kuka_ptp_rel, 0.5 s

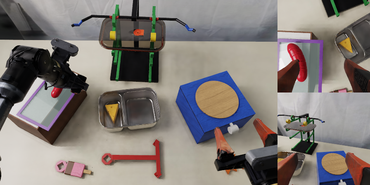R joints 13 18 -28 -2 25 2, 189 -250 328, 97 20 -17, 20 -98 3, 89. L joints -10 95 -86 -4 65 12, 382 188 223, 34 -12 -93, -40 -92 -3, 79. Camera -20 -20 849, 50 0 -86, 1 -100 0

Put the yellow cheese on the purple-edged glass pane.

R: GRIP(90.5)
L: PTP_REL {A1 -4.37, A2 3.52, A3 1.79, A4 -5.26, A5 -2.58, A6 17.28}
L: GRIP(80.4)
